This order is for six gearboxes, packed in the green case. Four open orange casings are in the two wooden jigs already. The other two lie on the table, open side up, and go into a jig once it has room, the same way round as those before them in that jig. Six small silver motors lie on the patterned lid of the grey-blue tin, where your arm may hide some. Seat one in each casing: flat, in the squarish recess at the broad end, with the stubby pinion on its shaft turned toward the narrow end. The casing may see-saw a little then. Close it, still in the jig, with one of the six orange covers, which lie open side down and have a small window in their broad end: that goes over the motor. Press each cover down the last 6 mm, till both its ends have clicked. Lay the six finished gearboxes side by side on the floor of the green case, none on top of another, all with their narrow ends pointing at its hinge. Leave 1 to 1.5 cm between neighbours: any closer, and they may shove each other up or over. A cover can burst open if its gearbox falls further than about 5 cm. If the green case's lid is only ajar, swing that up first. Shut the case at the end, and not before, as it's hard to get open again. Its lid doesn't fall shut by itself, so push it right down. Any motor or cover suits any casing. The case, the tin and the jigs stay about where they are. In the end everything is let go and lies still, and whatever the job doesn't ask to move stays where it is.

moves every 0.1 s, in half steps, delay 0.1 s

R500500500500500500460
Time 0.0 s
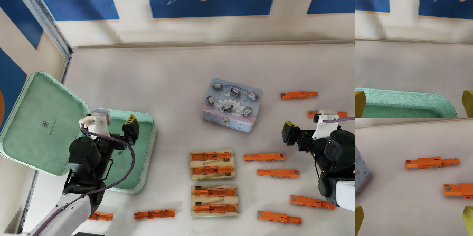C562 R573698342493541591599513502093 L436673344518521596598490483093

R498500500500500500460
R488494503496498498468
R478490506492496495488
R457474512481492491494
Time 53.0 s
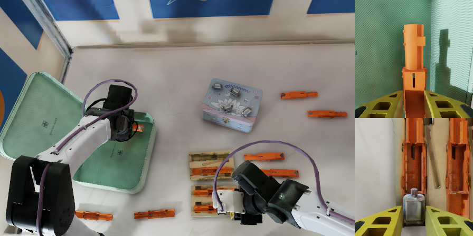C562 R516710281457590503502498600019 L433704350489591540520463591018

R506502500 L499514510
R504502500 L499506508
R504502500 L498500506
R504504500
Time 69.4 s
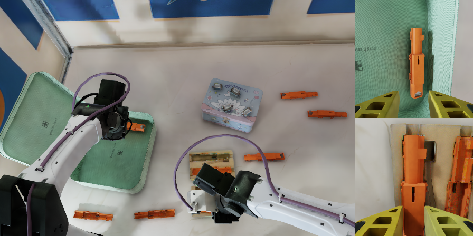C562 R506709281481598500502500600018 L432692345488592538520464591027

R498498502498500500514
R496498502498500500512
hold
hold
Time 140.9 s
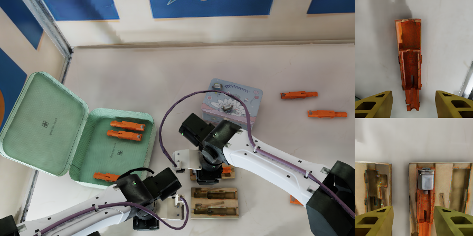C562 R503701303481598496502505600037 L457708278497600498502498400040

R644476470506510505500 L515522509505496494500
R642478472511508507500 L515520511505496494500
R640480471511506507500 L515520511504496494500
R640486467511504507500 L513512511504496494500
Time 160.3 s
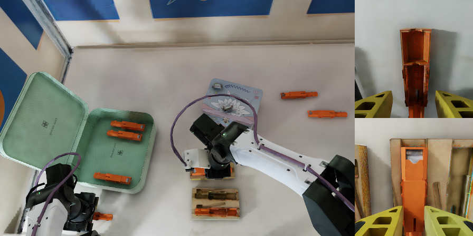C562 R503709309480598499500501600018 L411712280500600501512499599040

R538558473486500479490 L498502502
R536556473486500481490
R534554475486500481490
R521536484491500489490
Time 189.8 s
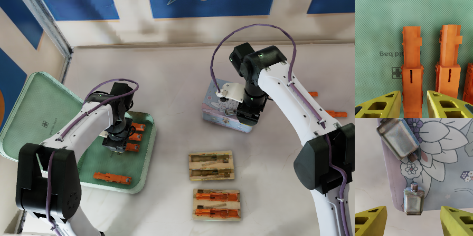C562 R535694347504600501542498591049 L429706336482598504521500598024

R494504504508504503500 L499460490496500500500
R495504506508504503500 L499436486494500500500
R494502502506504504500 L499428486
R494498502506504502500 L496432480
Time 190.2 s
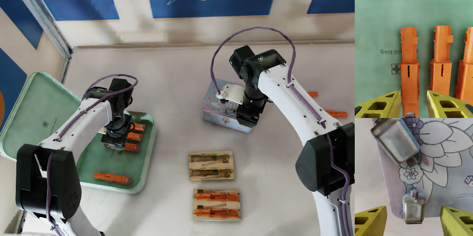C562 R535696348503600502543497590049 L430699337482598504521500598024

R496494502504502502500 L496452474494500500500
R496492500 L496468474
R496492500 L496480478
R496492500 L499484484
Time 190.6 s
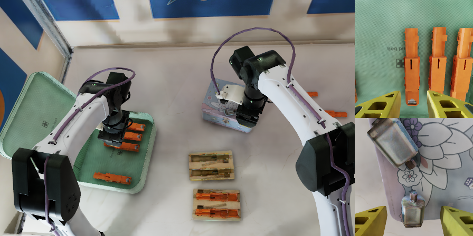C562 R535696348503600502543497590049 L429696336481598502521502598024

R496492500 L499484486
R496494500 L499484488
R498496498 L499486490
L500492494
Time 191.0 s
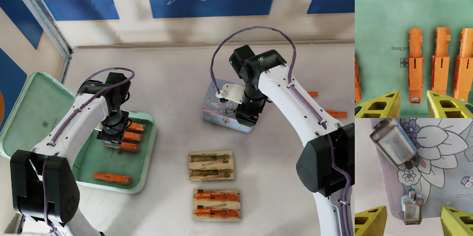C562 R534694348502600504543495590049 L429694335482598502521502598024

R500504498 L500498496
R500504500 L500504498
L500504500
L502504500
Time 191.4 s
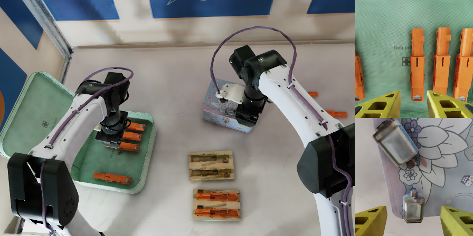C562 R534695348502600505544495590049 L429693334481598502521502598024

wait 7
R500504500
R500506500
R500506500
R500506500
R500506500
R500506500
R500506500
R500506498
R502506498
R502506498
hold
hold
hold
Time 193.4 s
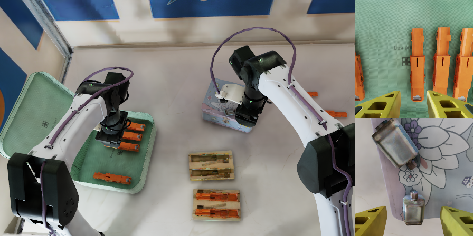C562 R534695348502600504544495590049 L429693334481598502521502598024

R500502500500500500465
R500502500500500500465
R500500500500500500481
R500500500500500500495
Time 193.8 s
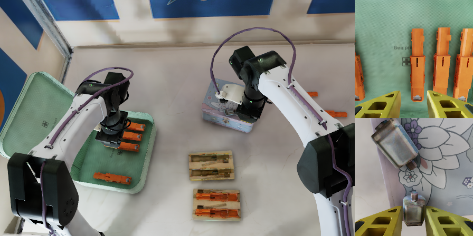C562 R534695348502600504544495590019 L429693334482598502521502598024

R500500500500500500495
R500500500500500500495
R500500500500500500505
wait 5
R500480500
R500460500502500502500
R500444498
R500436494504500502500
R498456474500498502500
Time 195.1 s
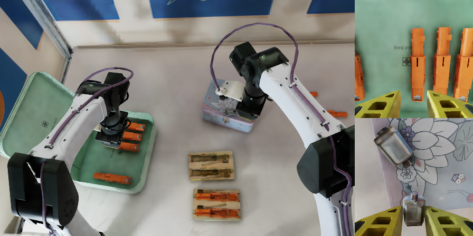C562 R533690349501600508544493590019 L429693334482598502521502598024

R497478458498496502500
R488488427498490504500
R477486414503486510500
R462484401509482515500
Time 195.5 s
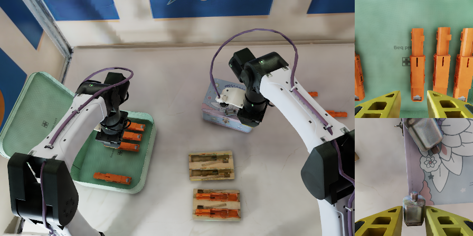C562 R534693338504600500540498592019 L429693334482598502521502598024

R451488394512480521500
R445500384512478523500
R440506378512476525500
R438510377510478527500
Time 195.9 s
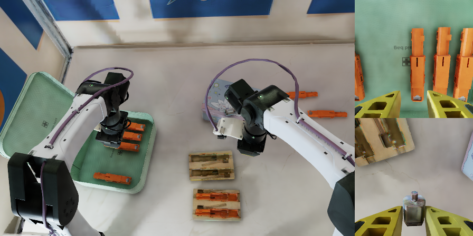C562 R529695315499600501527499596019 L429693334482598502521502598024

R438512375510478527500
R438512377510480527500
R438512377508482527500
R443508396508486525500
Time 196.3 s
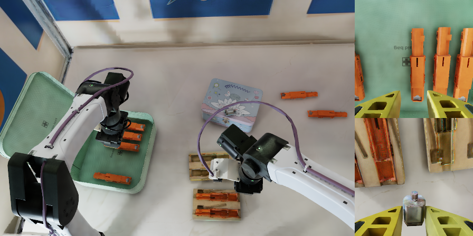C562 R522700291491600502512499599019 L429693334482598502521502598024

R449506414506490524500
R460510449504498520500
R468518473503502518500
R475518494501504516500
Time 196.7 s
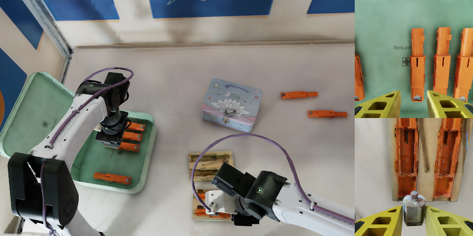C562 R519704279487599503505498600019 L429693334482598502521502598024

R478514500503504514500
R478500506503504512500
R480496504501502512500
R484492503501502510500
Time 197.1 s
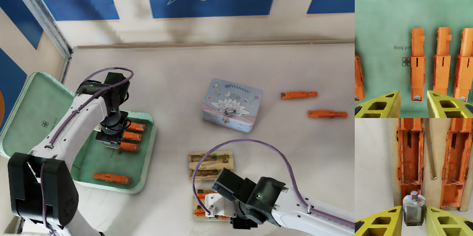C562 R518707279484599504506497600019 L429693334482598502521502598024

R486494501501502508500
R488492501498502506500
R490492499498500506500
R490494499498500506500
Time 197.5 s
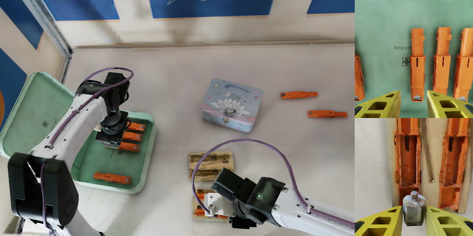C562 R517707279483599504507497600019 L429693334482598502521502598024

R492494501
R492494501
R496494502
R498494502
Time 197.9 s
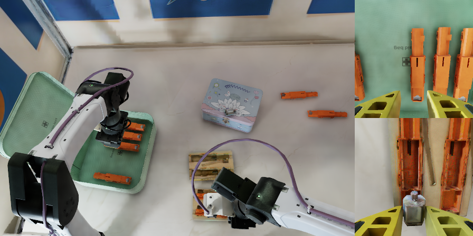C562 R516707279482598503507498600019 L429693334482598502521502598024

R498494502
R498496502
hold
hold
